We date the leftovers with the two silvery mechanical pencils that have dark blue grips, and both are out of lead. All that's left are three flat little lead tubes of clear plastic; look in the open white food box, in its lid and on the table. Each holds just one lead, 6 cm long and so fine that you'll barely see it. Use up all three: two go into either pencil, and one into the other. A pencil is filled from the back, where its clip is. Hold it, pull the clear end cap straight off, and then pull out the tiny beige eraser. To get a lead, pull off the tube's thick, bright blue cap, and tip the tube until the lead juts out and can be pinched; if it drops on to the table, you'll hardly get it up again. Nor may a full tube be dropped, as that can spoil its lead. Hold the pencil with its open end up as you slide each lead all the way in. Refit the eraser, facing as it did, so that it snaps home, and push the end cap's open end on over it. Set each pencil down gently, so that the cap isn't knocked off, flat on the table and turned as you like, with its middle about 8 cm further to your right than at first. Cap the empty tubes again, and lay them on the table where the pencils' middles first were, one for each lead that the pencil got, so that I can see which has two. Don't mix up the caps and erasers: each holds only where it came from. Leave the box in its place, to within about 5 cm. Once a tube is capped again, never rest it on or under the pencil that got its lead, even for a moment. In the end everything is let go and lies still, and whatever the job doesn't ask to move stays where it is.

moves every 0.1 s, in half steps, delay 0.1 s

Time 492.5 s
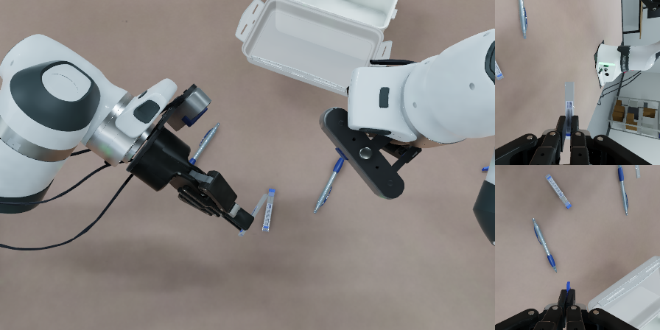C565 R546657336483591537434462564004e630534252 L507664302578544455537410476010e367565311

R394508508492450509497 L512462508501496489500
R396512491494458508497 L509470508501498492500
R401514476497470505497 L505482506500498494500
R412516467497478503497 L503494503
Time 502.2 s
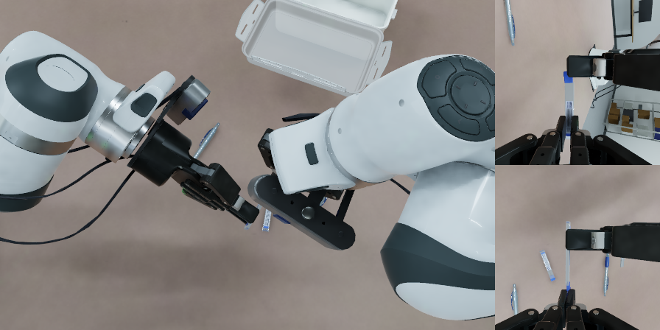C565 R516659317467592523418460540004e620535254 L508660302580541457533409476010e365565311

hold
hold
hold
hold
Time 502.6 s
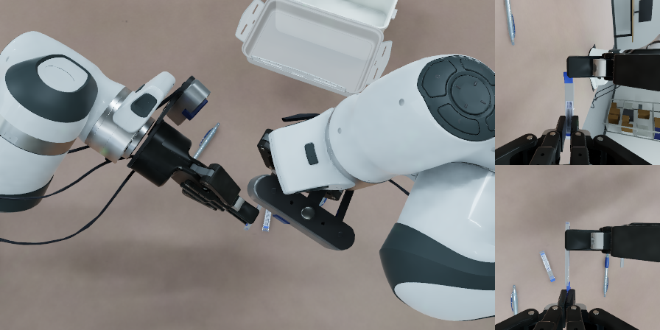C565 R516659317467592523418460541004e620535254 L508660302580541457533409476010e365565311

hold
R501500502
R503500503
R502500506
R504500507
R505500509502502499497
R508500509
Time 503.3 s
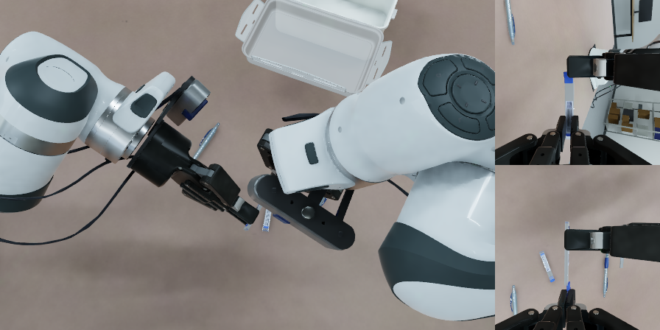C565 R516659317466591522418460540004e620535254 L508660302580541457533409476010e365565311

R508500509
R508500509
R508500509
R508500509
R508500509
R505500506
R504500505
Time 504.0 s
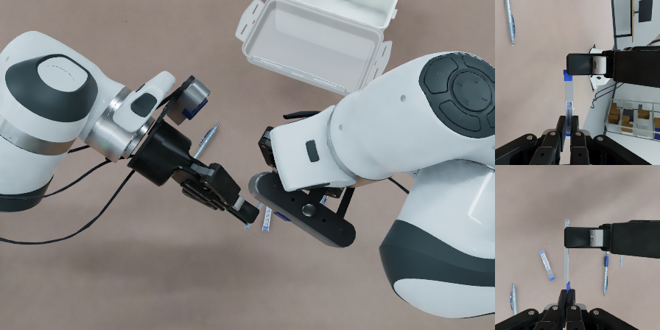C565 R517659318467591523418460541004e620535254 L509660302580541457533409476010e365565311

hold
hold
hold
hold
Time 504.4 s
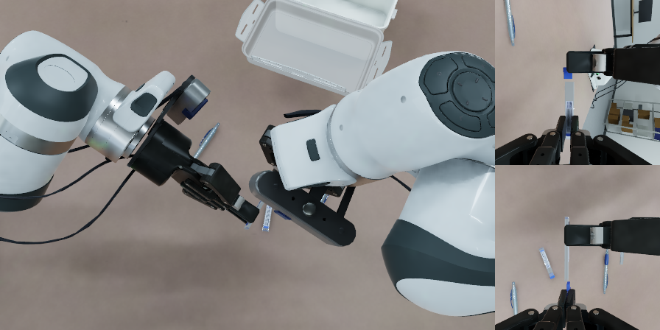C565 R517659318467591523418460541004e620535254 L509660303580541457533409476010e365565311

L498500501
R500500500
R498500501 L497500503
R497500500 L497500503
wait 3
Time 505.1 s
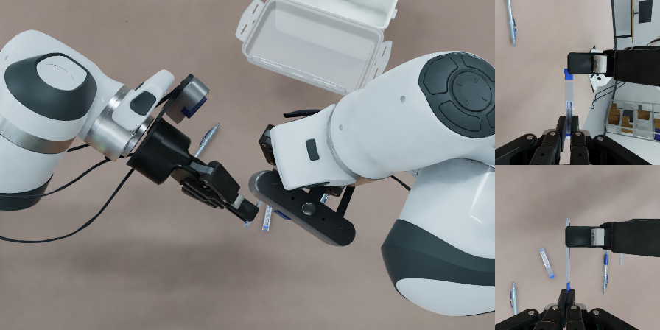C565 R517659318467591523418460541004e620535254 L508660303581541457533409476010e365565311

hold
hold
L497500500
hold
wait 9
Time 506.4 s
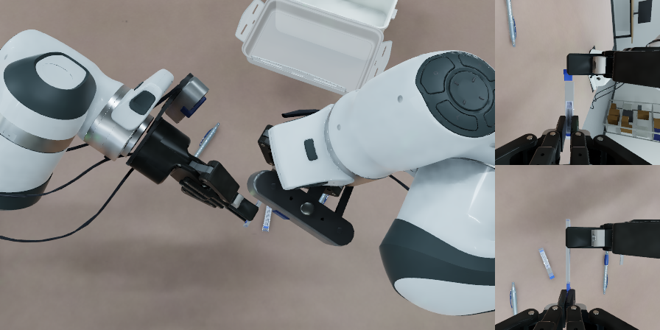C565 R517659318467592523418460541004e619535254 L508659303581541457533409476010e365565311

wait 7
L499502498498498501500
hold
L500500500496498501500
hold
hold
hold
hold
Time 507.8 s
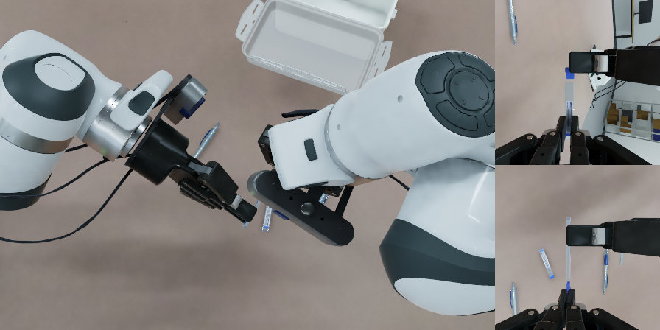C565 R517659318467592523418460541004e619535254 L508660303580541457534409477010e365565311

hold
R499500498
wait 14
R501500502 L502500499
hold
hold
hold
hold
hold
L502498499
hold
hold
hold
hold
hold
hold
hold
hold
hold
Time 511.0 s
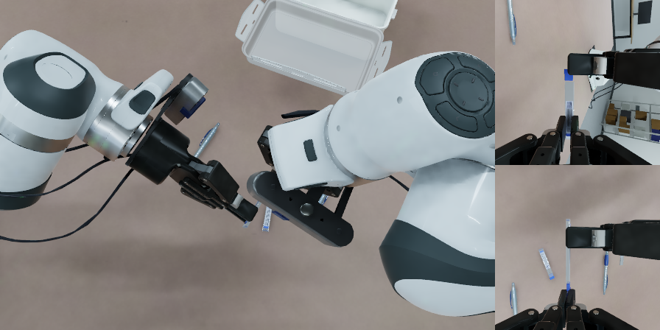C565 R516659318467592523418460541004e619535254 L508659303581540457534408478010e365565311

hold
hold
R503500503
hold
hold
hold
hold
hold
hold
R499500498 L498502501
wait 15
R499500498 L497502500
R499500498 L497500500
hold
hold
hold
R499500498
R499500496
R498500494
R498500494
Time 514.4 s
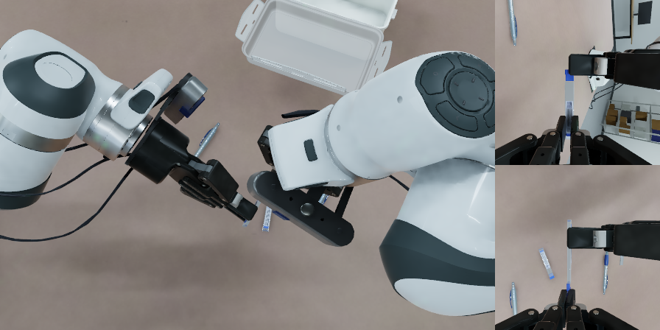C565 R516659318467592523418460541004e619535254 L508659303581540457534408478010e365565311

R498500494
R498500494498500501497
R499500496
R499500496
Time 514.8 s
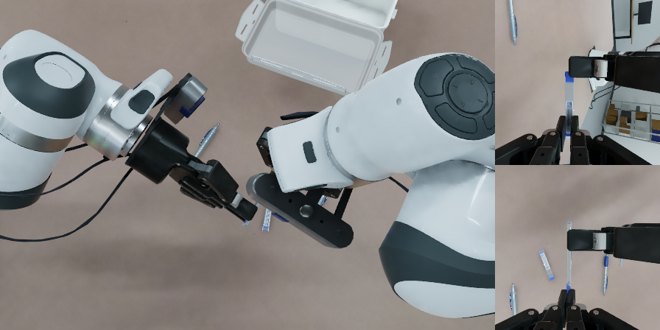C565 R516659318467592523418460541004e619535254 L508659303581540457534408478010e365565311

hold
hold
hold
hold
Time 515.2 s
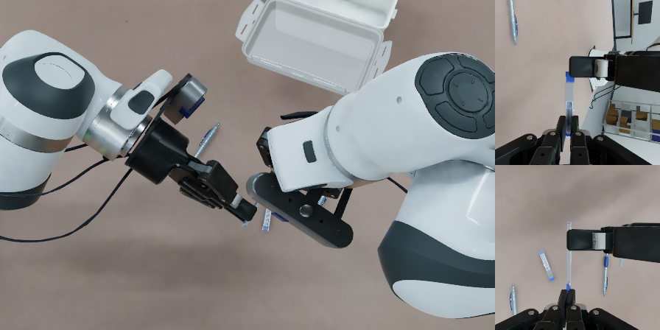C565 R516659317467592523418460541004e619535254 L508660303581540457534409478010e365565311

hold
L502498499
L503496500
L503498500
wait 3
R500500500
R499500498
R499500496
R498500494500498500497
R496502493
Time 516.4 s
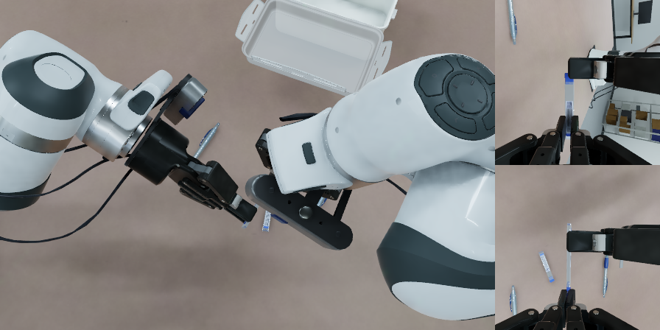C565 R516659317467592522418460540004e619535254 L508659303581540457534409478010e364565311

R496502493
R498502494
R499502496
R499500496
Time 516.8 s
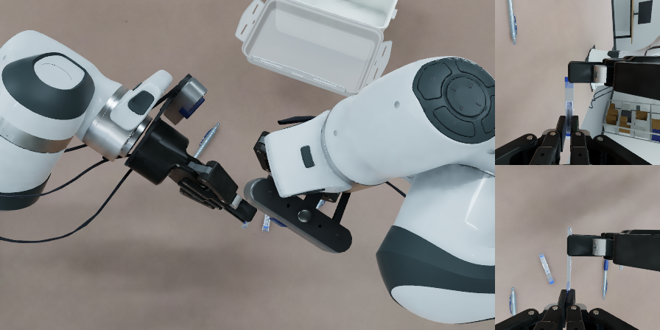C565 R515659316467592522417460540004e619535254 L508659303581540457534408478010e364565311

R499500496
R499500496
R499502496
R497500497
R497500497
R497500497
R499502496
R499502496
R497500497
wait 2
R497500497500498500517
R499500498500498500517
R499500498500500500517
R503500503500500500506
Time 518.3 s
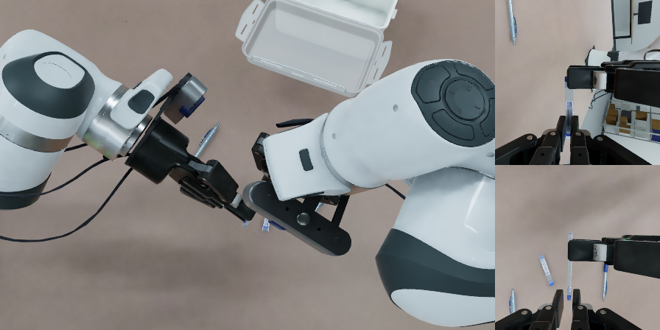C565 R514659315466592522417460539018e619535254 L508659303581540457534408478010e364565311

R506500510 L499502493
R507500512 L498504491
R507500512 L498504491
R506500510 L498504491
R504500507 L498504494
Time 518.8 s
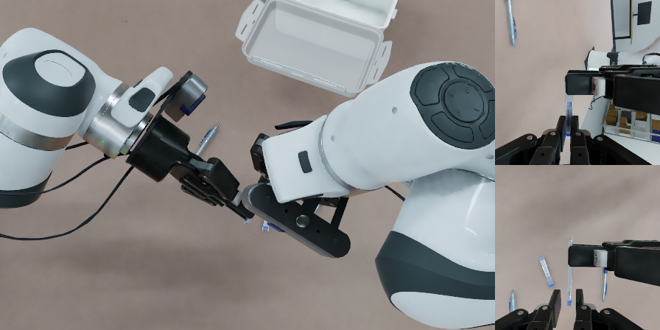C565 R514659315466592522417460539021e619535254 L508659304581540457533408478010e365565311

R503500503 L498504494
L497502497
R511500522
R522498542
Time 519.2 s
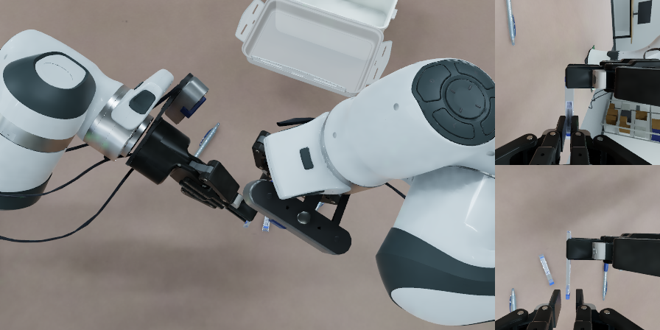C565 R515659316466592522417460540021e619535254 L508659303581540457534408478010e365565311

R540498563502504499500
R553498573503510497500
R546498558503510497500
R558500540503520495500
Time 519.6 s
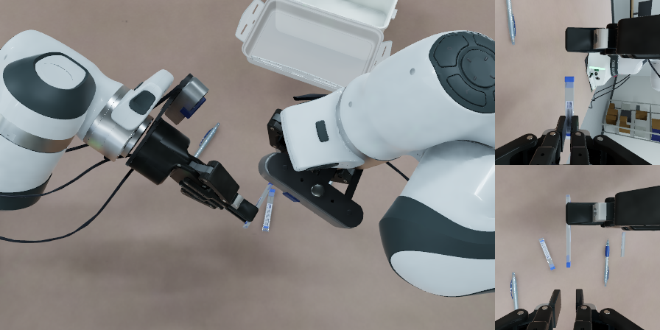C565 R521659324468592523419460543021e620535255 L508659303581540457534408478010e365565311

R570502530506530492500
R586504524507540489500
R598500520507546489500
R604494517507548489500
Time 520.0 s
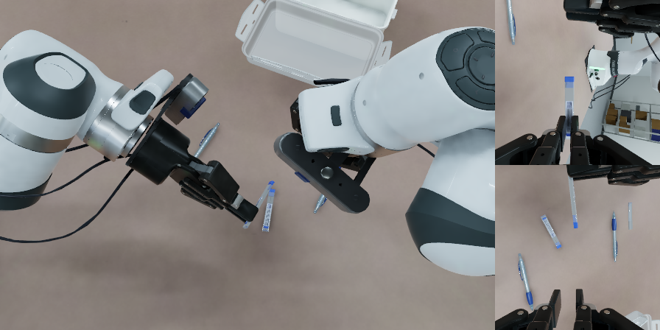C565 R530661331475592530425462554021e621535256 L508659303581540457534408478010e365565311

R605488516509550489500
R604484515509550489500 L485506513506500508500
R605484516511550488500 L472512523510500515500
R607488515509548489500 L456520537516500526500
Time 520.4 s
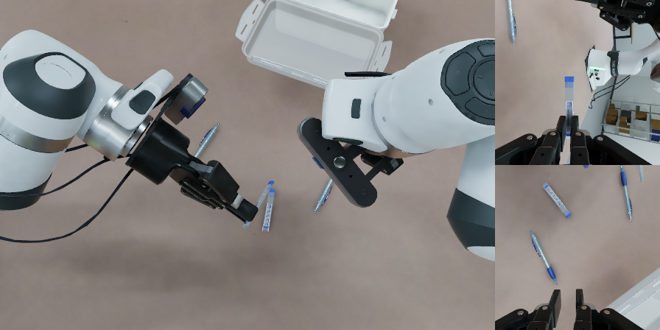C565 R544663335489592537439465571021e625534255 L508659303581540457534409478010e365564310

R607490515508544491500 L441526545521502534500
R594492512505536493500 L440524540522504536500
R594494510500530494500 L436524536522506539500
R599498509499528496500 L436526536522506539500
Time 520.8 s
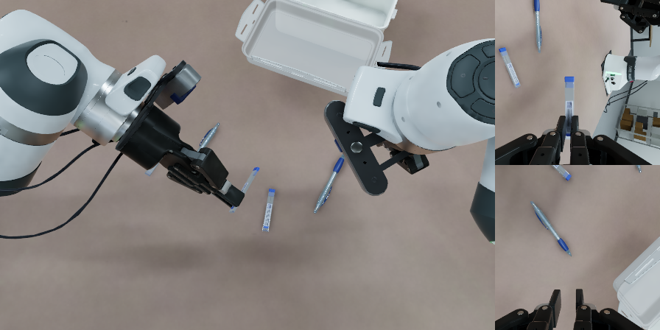C565 R557665338501593538454467582021e628534254 L502662310576552461545415474010e367557304

R605500506496528498500 L436528536522506539500
R608504504492526499500 L437528537522504539500
R608508498488522502500 L438526539522504539500
R605508495484518503500 L440524537522504539500
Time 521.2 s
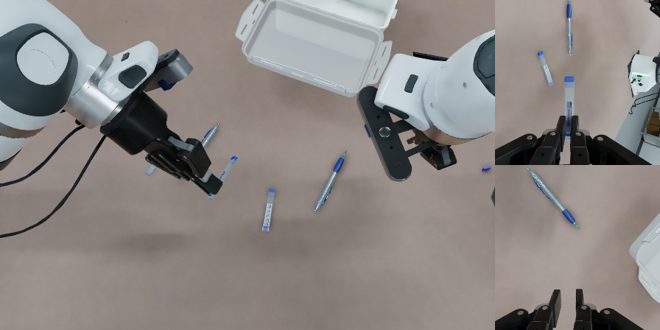C565 R571668340507594534465470589021e630534253 L494666316566567466558426467010e373548294

R603510492481514505500 L438524539522506539500
R600512492480510507500 L438522539522506539500
R596514490479508510500 L440520540521504537500
R593516490479508510500 L443518540520504536500
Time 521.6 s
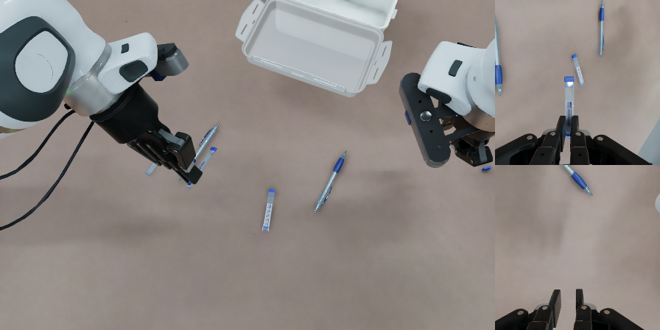C565 R587672341509597523473480594021e634533254 L486670322553580473570440461010e378543286

R590516489479506510500 L444516542520504536500
R589516491478506511500 L444516542520504536500
R588522489478506511500 L445516544520504536500
R588528489478506511500 L444516545518504537500
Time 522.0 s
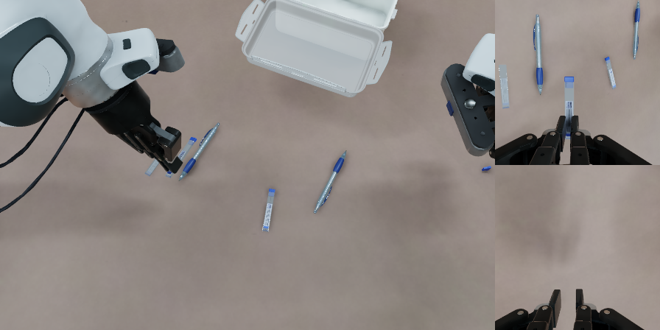C565 R601676341505599512478490597021e637534255 L478674328539590480579457456010e382541282

R579532491478504508500 L448514544517504536500
R559550492483504504500 L442516549519502539500
R540566495487502503500 L436518554522502542500
R520556499492500499500 L451512541516504531500
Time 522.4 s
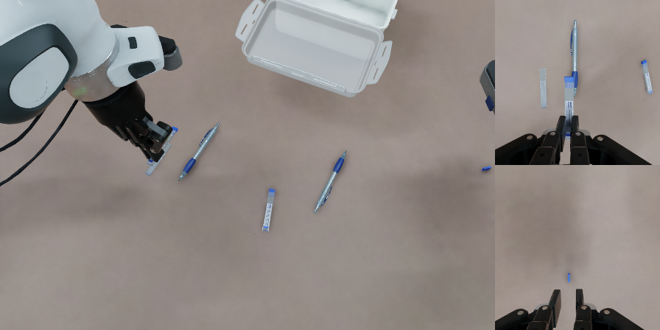C565 R613681340499600502482498598021e637534258 L469677335522597489585475453010e385541280

R508564504 L451524541516504531500
R500566506 L448536544516504534500
R495550507 L459532535513504528500
R496534508 L480550522507504518500
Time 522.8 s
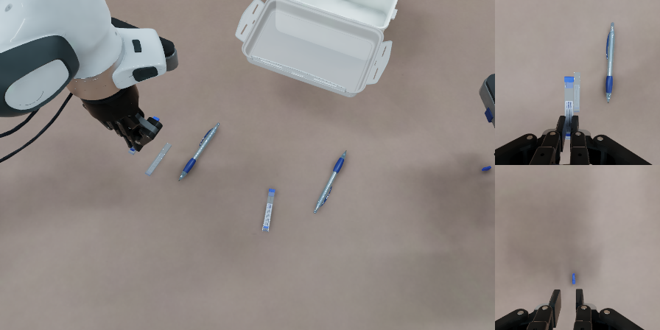C565 R615690338499600499483501599021e631535264 L461680341506600498587493452010e387541281

R493516511 L496562514503504510500
R489502512 L501564510501504507500
R488496513 L506566510
R488496510 L511564509
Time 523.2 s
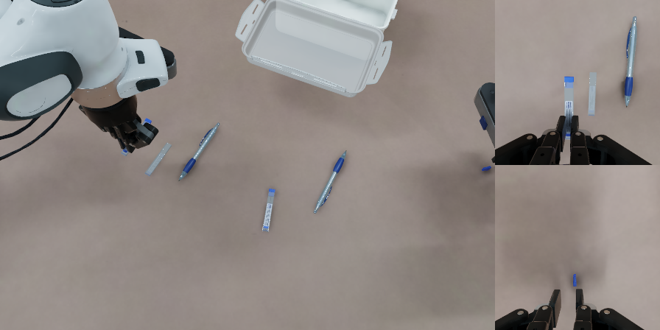C565 R616693338500600499482501598021e627537268 L458685342500600500588500452010e389543283

R488498507 L512558511
R493500504 L511546509
L511542509
L511538509
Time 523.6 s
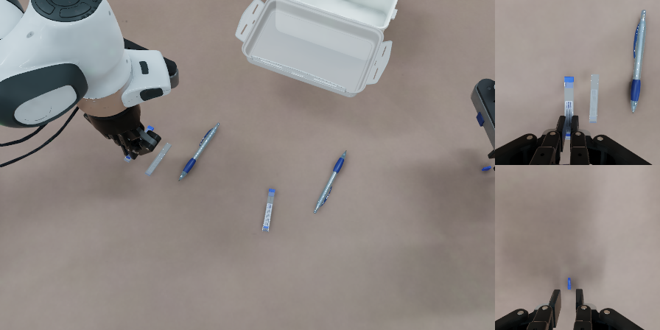C565 R614692340500600500481500598021e626537268 L458691342500600499588499452010e390546287

R503504497 L511534509
R503502497 L511534509
L509534508
L509532508
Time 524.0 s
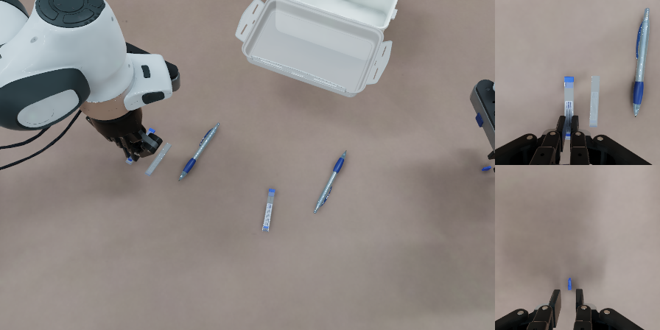C565 R615693340500600499481501598021e626537268 L458693342500600499588499452010e391547289

L509532508
L508530509
L508530509
L508526509
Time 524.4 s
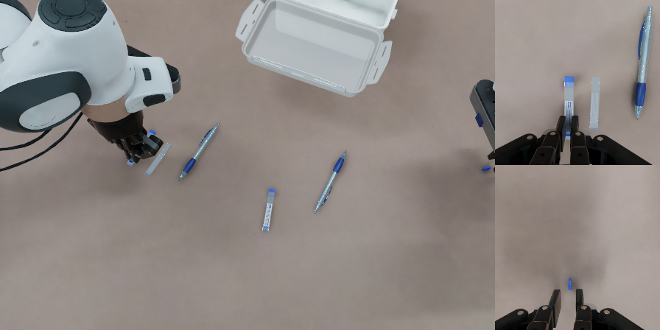C565 R615693340500600499481501598021e626537268 L458695342500600499588499452010e392547290

L509524508
L508522506
L508522506
L508522506
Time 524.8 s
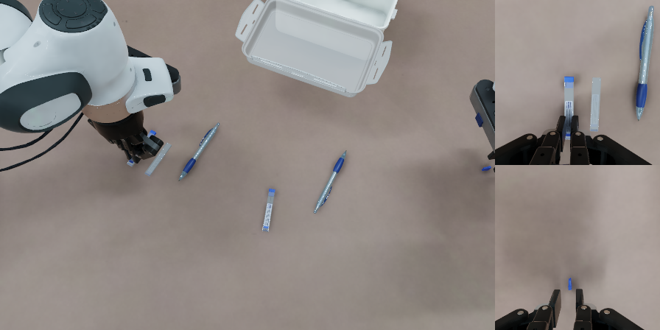C565 R615693340500600499481501598021e626537268 L458695343500600499588499452010e392548290

L508520506
L507514505
L505508503
hold
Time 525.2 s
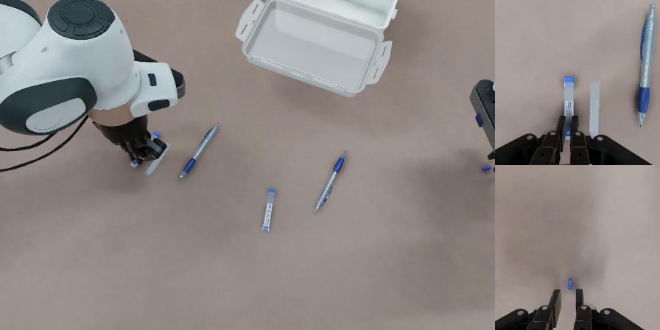C565 R615693340500600499481501598021e626537268 L459698343500600500587500451010e393550292

L498496501
L497494500
L496494498
L496494498
L496494498
L496494498
L496494498
L496494498
L496494498
L496496498
L495496497
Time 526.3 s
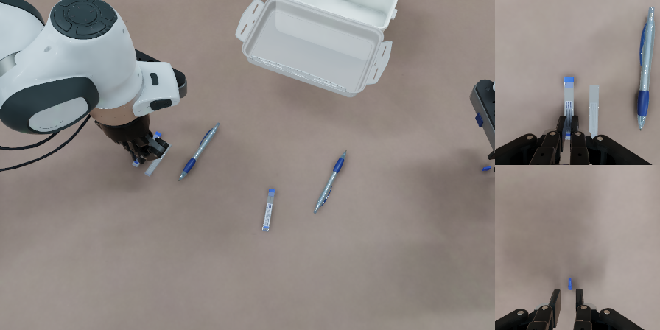C565 R615693340500600499481501598021e626537268 L460698344500600500587500450010e393550293

L495498497
L493498495
L495500494
L496500495
